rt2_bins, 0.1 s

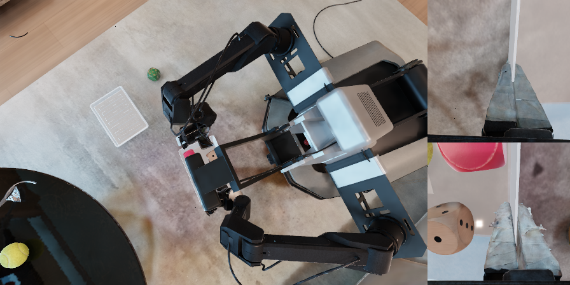R 278 -198 52, 25 11 -96, 0 -99 -11, 2. L 291 50 57, 25 -10 -96, 0 -99 10, 2. Camera 310 30 1159, -8 -18 -98, -91 41 0

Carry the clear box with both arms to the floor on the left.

0 129 133 140 128 128 128 255 128 132 139 128 128 128 255
